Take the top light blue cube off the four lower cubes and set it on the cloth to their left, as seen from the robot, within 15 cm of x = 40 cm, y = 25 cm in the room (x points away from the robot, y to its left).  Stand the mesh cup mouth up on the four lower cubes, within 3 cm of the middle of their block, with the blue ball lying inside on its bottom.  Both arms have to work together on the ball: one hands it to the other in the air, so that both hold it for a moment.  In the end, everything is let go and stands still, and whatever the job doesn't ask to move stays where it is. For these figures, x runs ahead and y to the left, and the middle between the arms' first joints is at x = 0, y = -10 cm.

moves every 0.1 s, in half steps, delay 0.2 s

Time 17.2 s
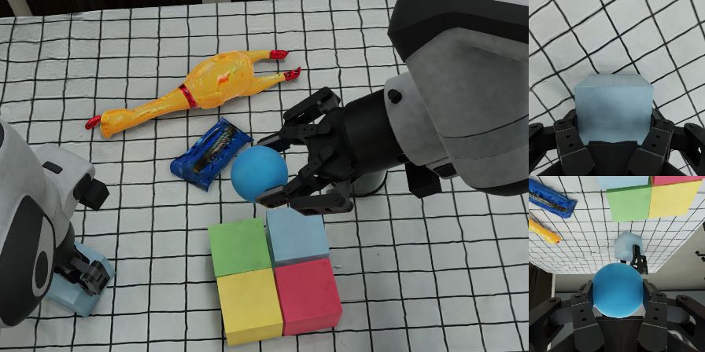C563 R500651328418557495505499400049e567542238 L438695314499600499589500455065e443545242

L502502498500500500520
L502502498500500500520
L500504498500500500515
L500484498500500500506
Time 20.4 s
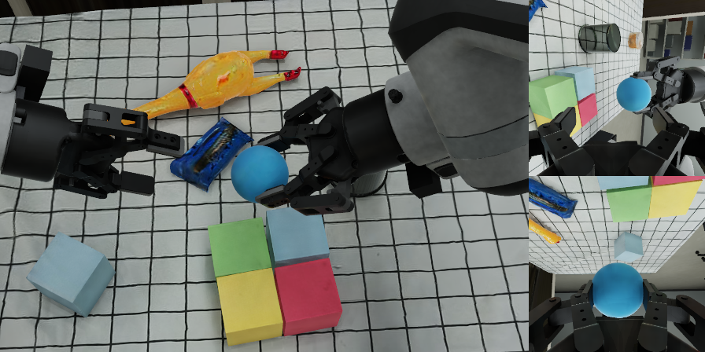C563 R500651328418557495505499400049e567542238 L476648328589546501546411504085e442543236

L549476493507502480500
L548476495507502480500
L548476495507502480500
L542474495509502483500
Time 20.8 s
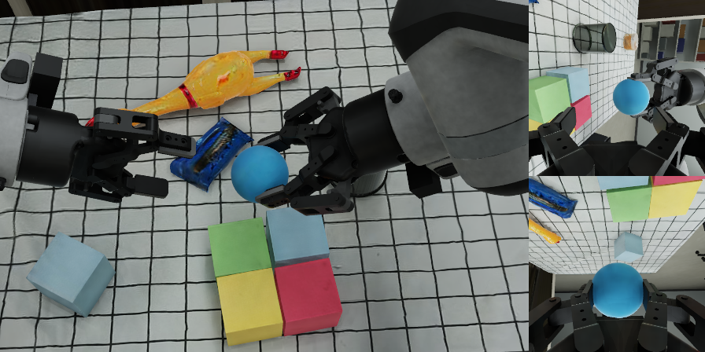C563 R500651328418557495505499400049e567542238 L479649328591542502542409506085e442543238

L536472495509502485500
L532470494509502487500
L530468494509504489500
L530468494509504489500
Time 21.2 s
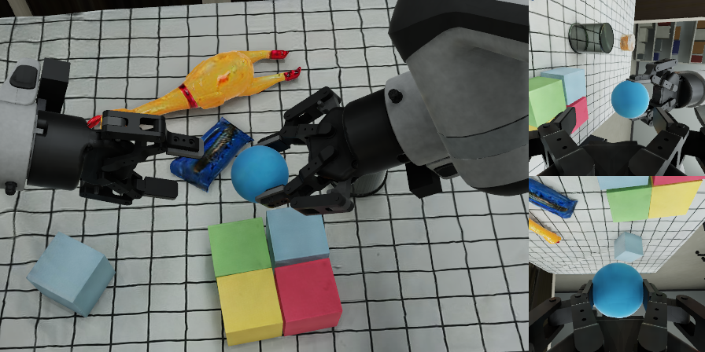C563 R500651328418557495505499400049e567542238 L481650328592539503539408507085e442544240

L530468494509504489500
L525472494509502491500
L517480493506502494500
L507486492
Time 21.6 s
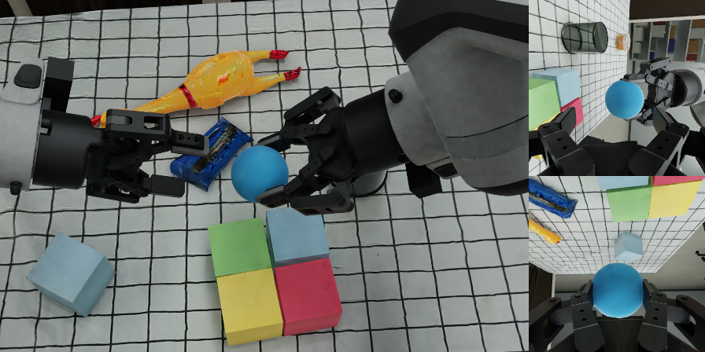C563 R500651328418557495505499400049e567542238 L484648328593536503536407504085e442544239

L500492494
L498496496
hold
hold
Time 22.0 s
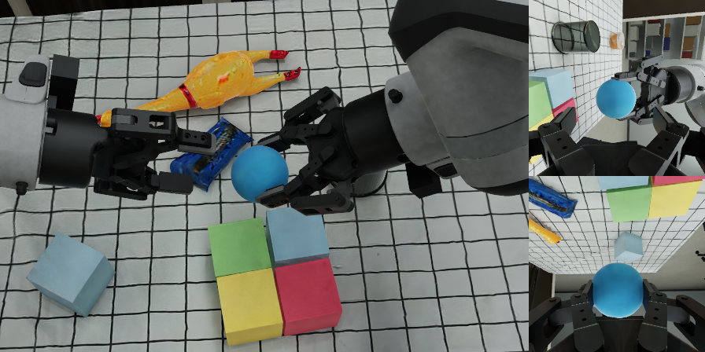C563 R500651328418557495505499400049e567542238 L485646328594534503534406502085e442543238

L496502502
L496502502
L496502504
L520508505
L543516509
L569526511
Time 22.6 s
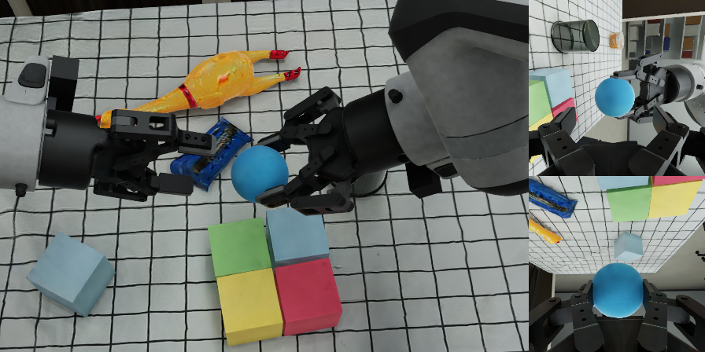C563 R500651328418557495505499400049e567542238 L486646327594534503534406502085e443543238

L586536510
L584542510
L571544511
L543536511
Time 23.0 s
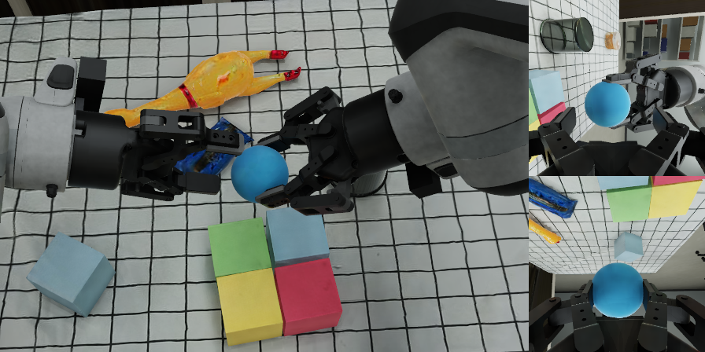C563 R500651328418557495505499400049e567542238 L494646328594533503533405502085e444543238

L521528512
L507522513500498504489
L501518512500498504489
L501516512500500504460
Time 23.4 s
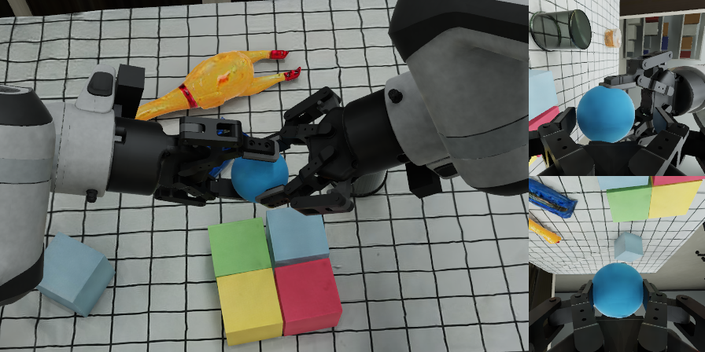C563 R500651328418557495505499400049e567542238 L501649327594533502533406502084e445544241

L503514510500500502460
L503510508502500502460
L505504508502502500460
L506498506500502500460
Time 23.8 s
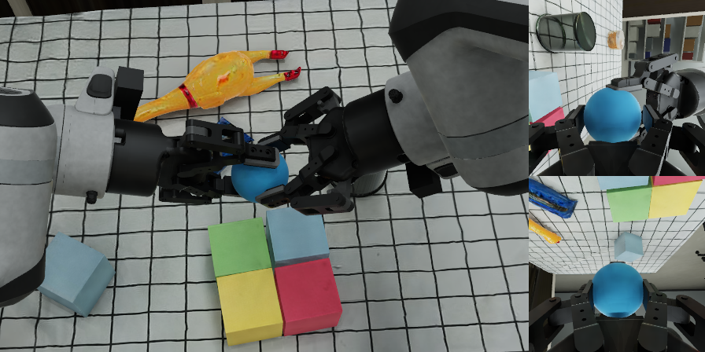C563 R500651328418557496505499400049e567542238 L500651328594534503534406503059e445544241

R496500498 L504498504500502500460
R494500498 L502498504500502500460
R494500498 L500498504500500500460
R492500495500498500536
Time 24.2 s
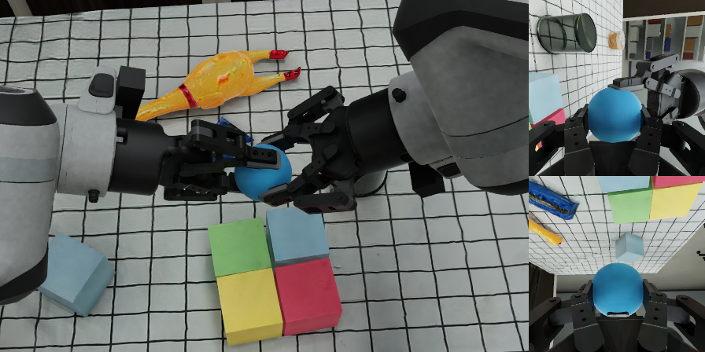C563 R501652328418557496504499400049e567542239 L501652328594534503534406502049e445544242

R492500495500498500536
R492500495500498500536
R494500498500500500528
R522486504500500500519
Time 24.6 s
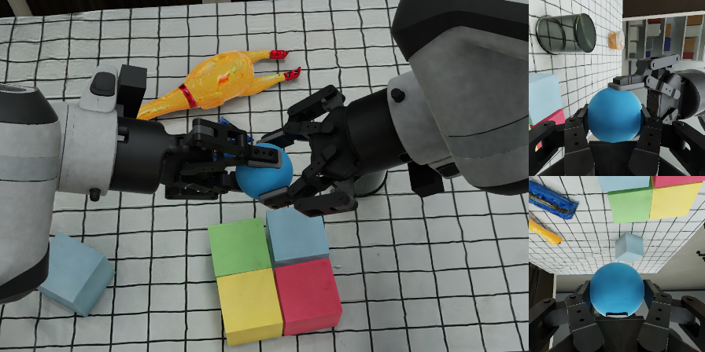C563 R500652328418557496505499400061e567542239 L501651329594534503534406502049e445544242

R550470508500502498510 L496500498
R575460519501502482500 L496500496
R592452529502504468500 L496500496
R587460546501506458500 L496500496
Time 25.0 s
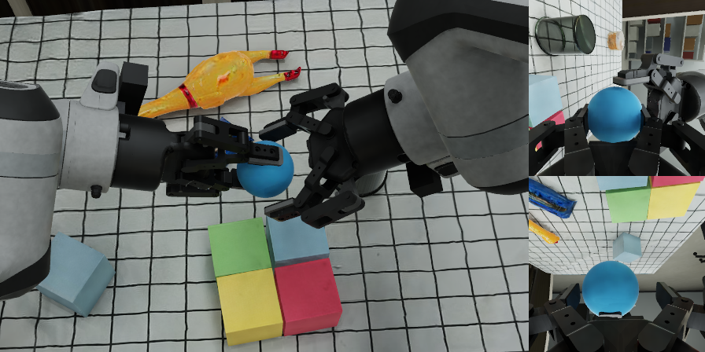C563 R502651328419559494507500400084e567542238 L501651329594534503534406502049e445545243

R576474560503506452500 L496500496
R563498575504508448500 L496500496
R552516586504508446500 L496498496
R546532591502508446500 L496498496
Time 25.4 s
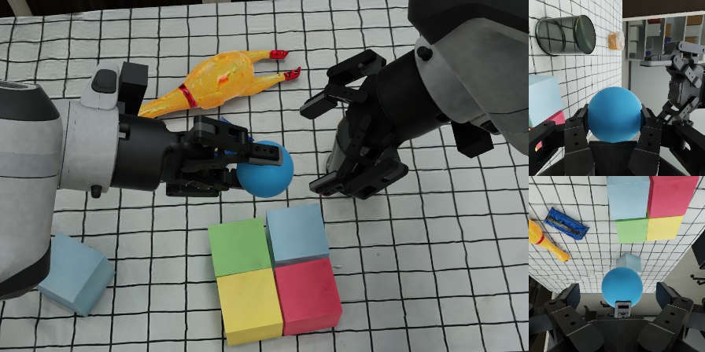C563 R513646333432573494508500400084e568541234 L501651329594534503534406502049e445545243

R541542599502508446500 L496498496
R541554599502508448500 L496498496
R539562597504508448500 L496498496
R536574587504508448500 L498496498
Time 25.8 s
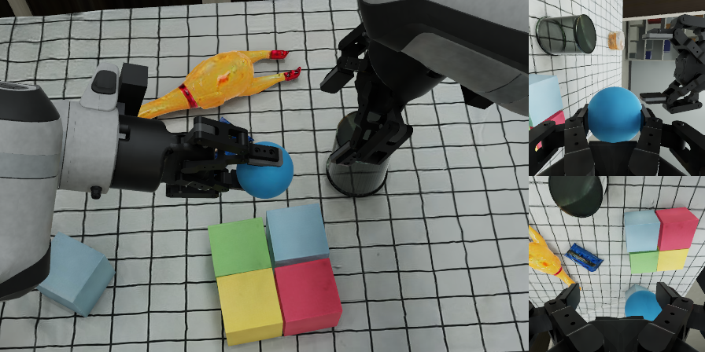C563 R519649343455589496508499400084e567542239 L501652329594534503534406502049e445545243

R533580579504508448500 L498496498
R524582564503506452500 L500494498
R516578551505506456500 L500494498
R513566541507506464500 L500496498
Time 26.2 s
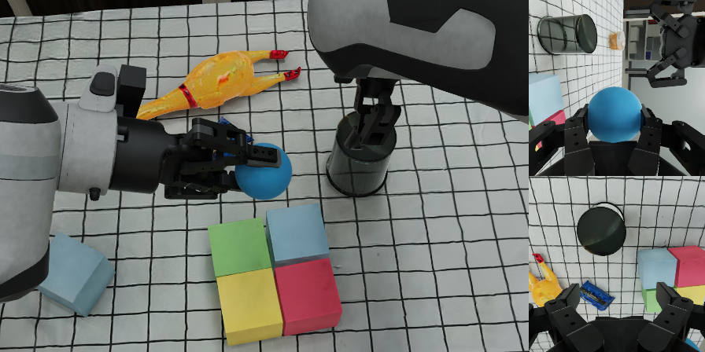C563 R525659352481598497507498400084e563545250 L501652329594534503534406503049e445545243

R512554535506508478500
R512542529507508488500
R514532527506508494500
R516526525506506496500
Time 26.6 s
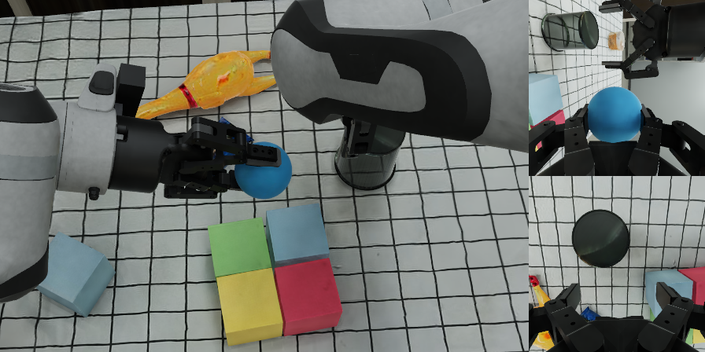C563 R526669354498600497507497400084e560549258 L501651329594534503534406502049e445544242

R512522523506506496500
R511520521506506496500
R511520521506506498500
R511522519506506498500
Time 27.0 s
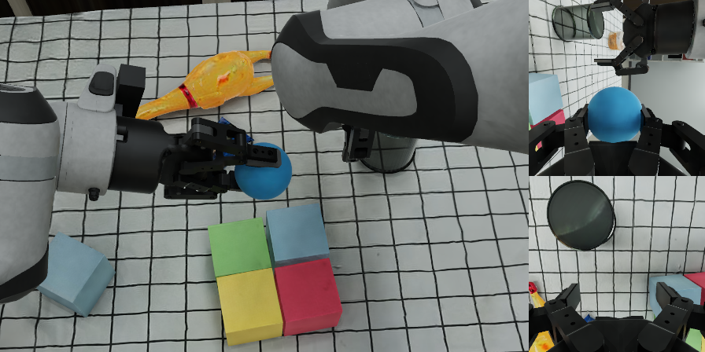C563 R527673355499600497507497400084e559550260 L501651329594534503534406503049e445544242

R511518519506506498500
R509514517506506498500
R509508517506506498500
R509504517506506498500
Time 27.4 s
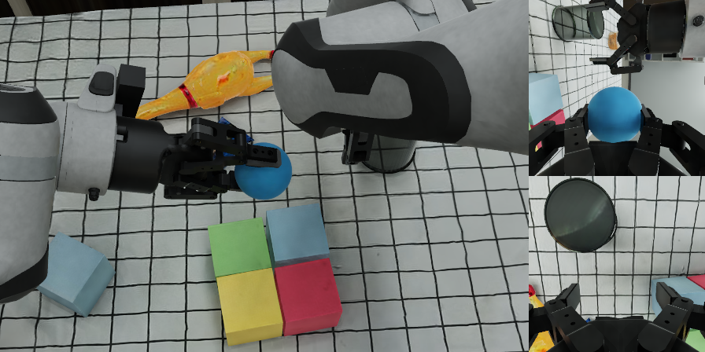C563 R527676356499600497506497400084e559551262 L501651329594534503534406503049e445544242

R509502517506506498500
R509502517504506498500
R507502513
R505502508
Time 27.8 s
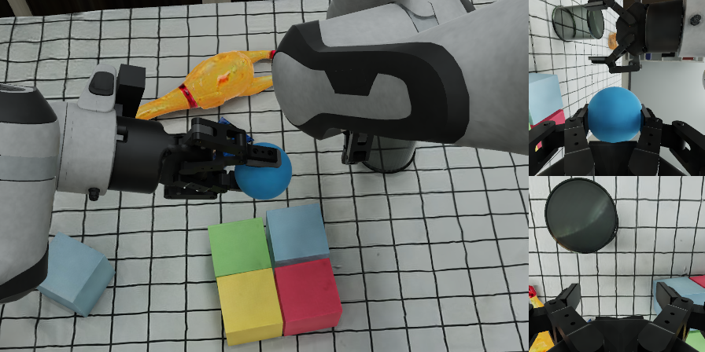C563 R527676356499600498506498400084e559551262 L501651329594534503534406503049e445544242

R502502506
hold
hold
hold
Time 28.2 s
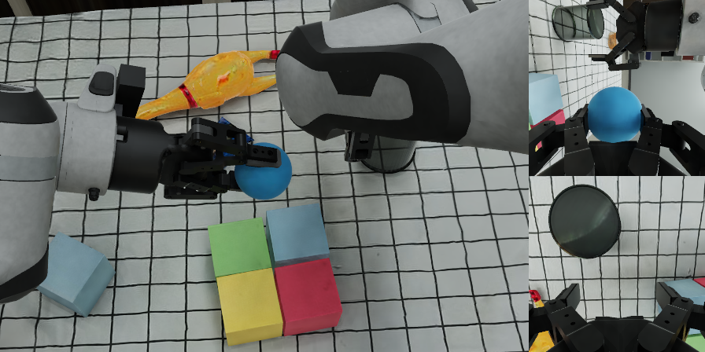C563 R528676357500600499504499400084e559551262 L501651329594534503534406503049e445544242

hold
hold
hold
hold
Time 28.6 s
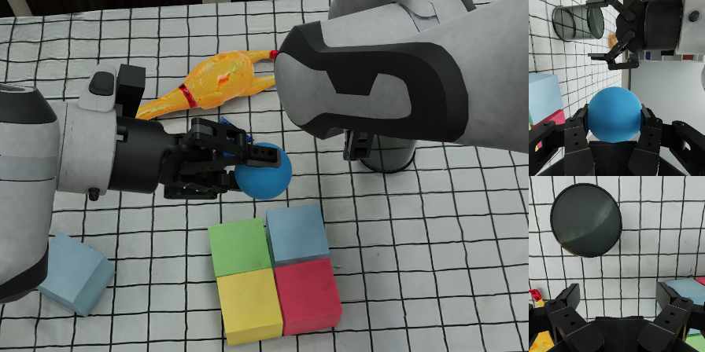C563 R528676358500600499504499400084e558552263 L501651329594534503534406503049e445544242

R517498513
R532498524
R542498533
R534500526
R531500522
R525500518498494500500
R523500516498492500500
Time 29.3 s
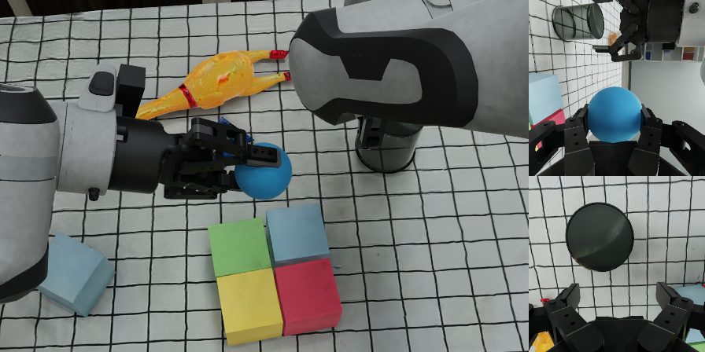C563 R533676362500600500501500400084e559552264 L501651329594534503534406503049e445544242

R521498514496492500500
R521498512496494502500
R519498509496494502500
R519498509496494502500
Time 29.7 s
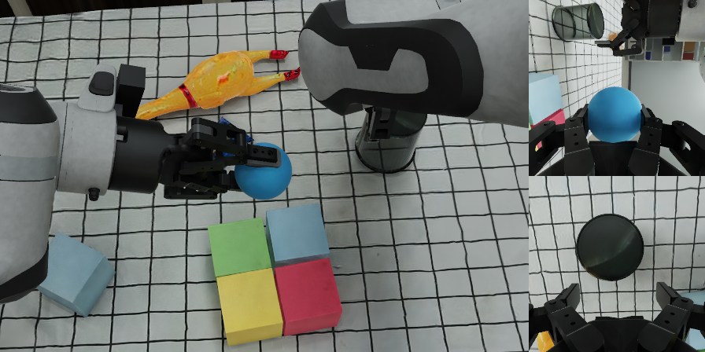C563 R535676365501600501502501400084e560553266 L501651329594534503534406503049e445544242

R518498507496494502500
R514498503496494502500
R510498501494494502500
R506498496494494502500
